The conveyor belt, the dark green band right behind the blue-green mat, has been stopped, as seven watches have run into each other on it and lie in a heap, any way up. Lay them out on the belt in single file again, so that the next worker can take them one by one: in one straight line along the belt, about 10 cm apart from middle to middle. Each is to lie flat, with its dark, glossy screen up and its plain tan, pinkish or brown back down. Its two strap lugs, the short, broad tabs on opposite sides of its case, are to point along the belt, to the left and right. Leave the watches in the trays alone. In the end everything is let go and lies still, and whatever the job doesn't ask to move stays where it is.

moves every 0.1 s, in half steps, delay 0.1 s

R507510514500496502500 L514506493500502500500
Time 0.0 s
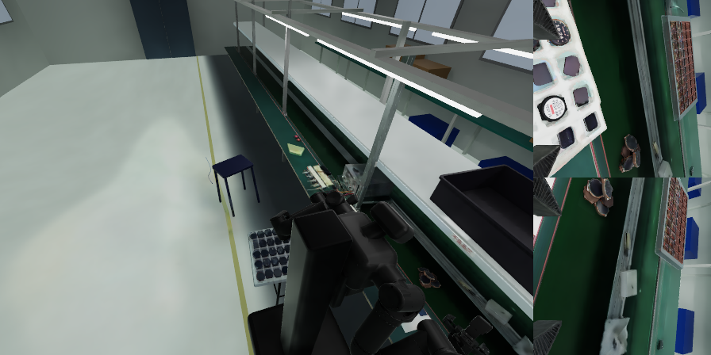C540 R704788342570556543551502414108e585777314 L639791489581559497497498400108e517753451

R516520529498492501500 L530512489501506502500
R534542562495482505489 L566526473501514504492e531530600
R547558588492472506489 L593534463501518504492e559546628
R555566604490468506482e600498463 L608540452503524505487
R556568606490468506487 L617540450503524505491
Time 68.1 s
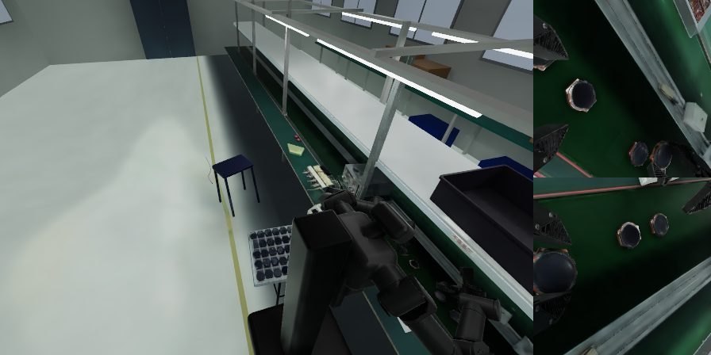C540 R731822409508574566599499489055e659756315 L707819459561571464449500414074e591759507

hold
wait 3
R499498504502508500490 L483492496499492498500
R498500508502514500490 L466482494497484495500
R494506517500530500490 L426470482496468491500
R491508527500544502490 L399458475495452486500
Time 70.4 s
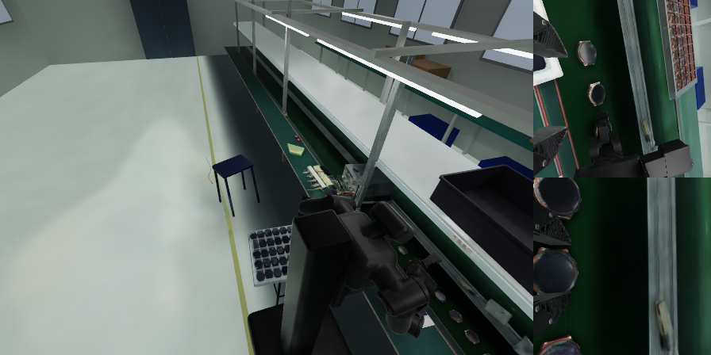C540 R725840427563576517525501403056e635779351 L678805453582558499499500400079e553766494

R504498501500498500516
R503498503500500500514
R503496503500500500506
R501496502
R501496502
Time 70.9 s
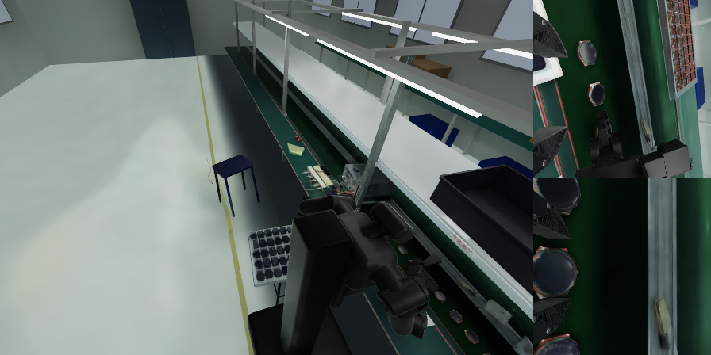C540 R726840426563576517525500403070e637778350 L678805453582558499499500400079e553766494

hold
hold
R498486501
R494474501
R486446490
R479428478500498498500e509500455
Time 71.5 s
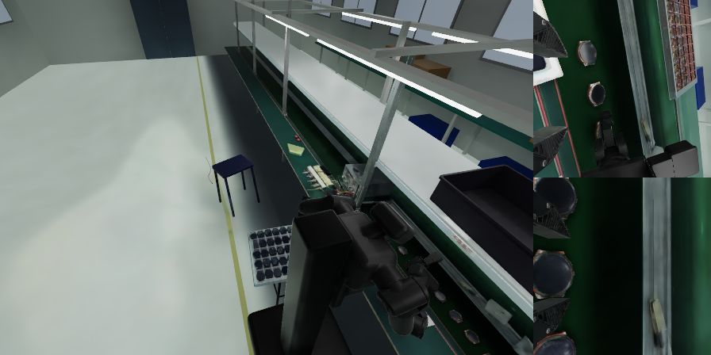C540 R725835427563576517526500403070e637778347 L678805453582558499499500400079e553766494

R475436432502494492500e499502403
R477450393501490488500
R468468369500490490500
R466470370502490490500
R465472366502490492505
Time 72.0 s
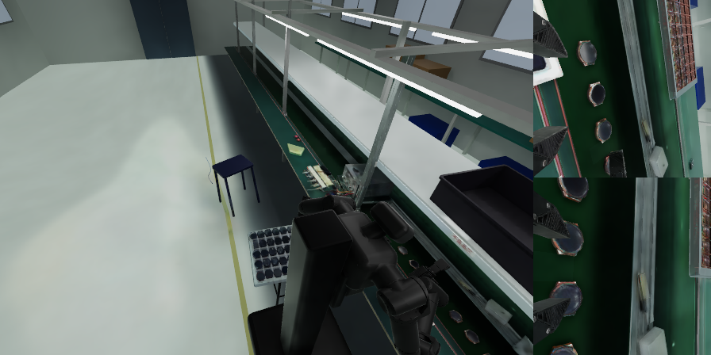C540 R719821406567570524532501405070e632777323 L678805453582558499499500400079e553766494

R465472366502490492505
R467472366502490490506e429432359
R462474367502490490500e422412364
R461474365500490492500
R459474364500490492500
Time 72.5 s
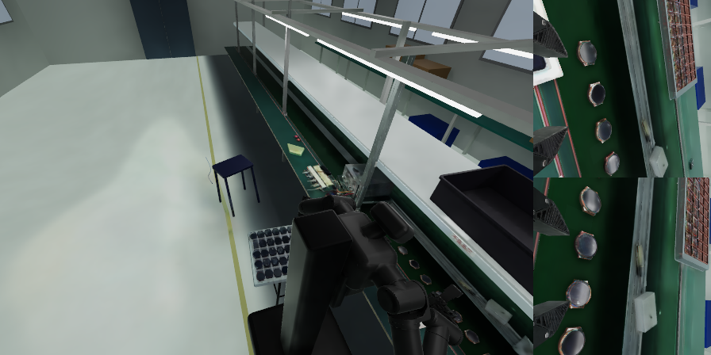C540 R712811375571562533541502409076e617761288 L678805453582558499499500400079e554766494

R461480375498490493500 Le500494508
R458488385497490495500e417390445 Le500494508
R469494416499492498500e421440477
R476502437
R488500472
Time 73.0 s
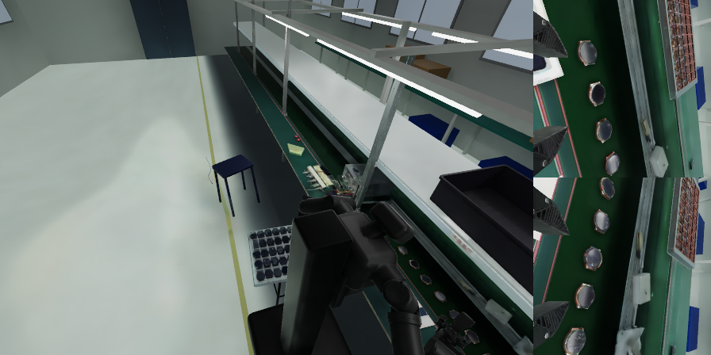C540 R705805349572557540548500413076e601736270 L678805453582558499499500400079e554766495

R494502490
hold
hold
hold
hold
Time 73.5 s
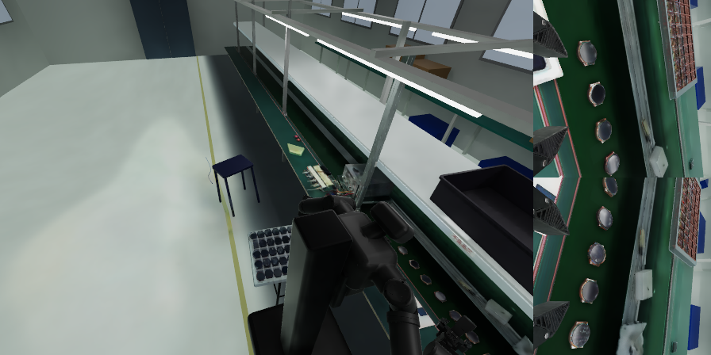C540 R704805347572558539548500412076e598734270 L678805453582558499499500400079e554766495

hold
hold
hold
hold
hold
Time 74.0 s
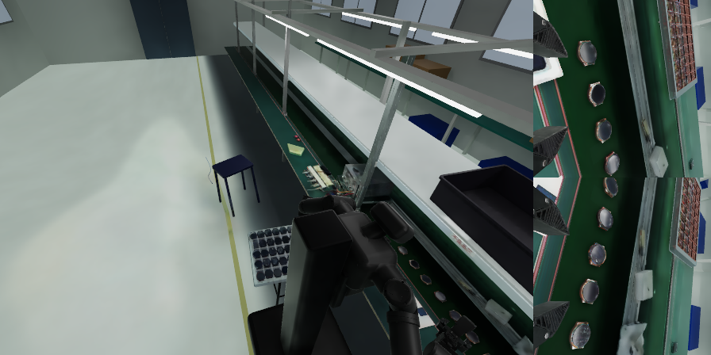C540 R704805347572558540548500412076e598734270 L678805453582558499499500400079e554766495

hold
hold
hold
hold
hold
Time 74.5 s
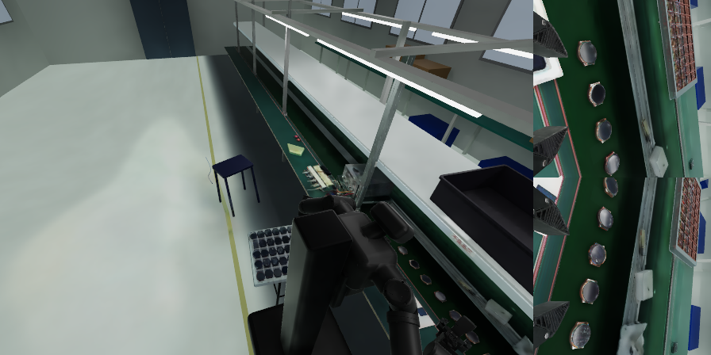C540 R704805347572558540548500412076e598734270 L678805453582558499499500400079e554766495

done
